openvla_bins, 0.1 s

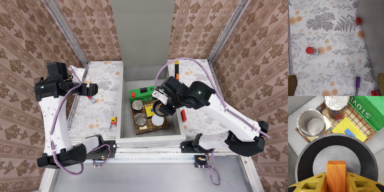R 97 60 628, -32 28 90, 52 -75 42, 20. L -310 -44 661, 10 -8 99, 99 10 -9, 92. Camera 845, -3 -50 -87

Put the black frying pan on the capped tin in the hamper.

127 134 137 126 129 124 0 128 128 128 128 128 128 254
